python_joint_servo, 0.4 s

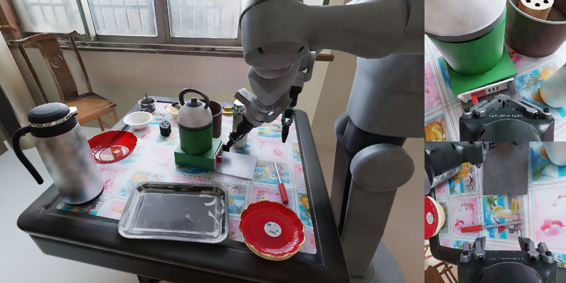R joints -30 23 -45 131 137 -22 47, 237 -76 112, 4 51 -86, -7 -86 -51, 59. L joints 159 74 -81 -104 -133 -4 -48, 440 -56 64, 45 -22 -86, -44 -90 0, 0. Camera 352 675 599, 16 -81 -57, -98 -20 0
right.servo_j([-0.529, 0.399, -0.783, 2.290, 2.391, -0.376, 0.817])
right.gripper.move(0.059)
left.servo_j([2.775, 1.298, -1.405, -1.814, -2.317, -0.066, -0.831])
left.gripper.move(0.000)

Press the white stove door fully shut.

right.servo_j([-0.531, 0.384, -0.781, 2.292, 2.389, -0.381, 0.809])
right.gripper.move(0.060)
left.servo_j([2.770, 1.332, -1.367, -1.725, -2.339, -0.050, -0.763])
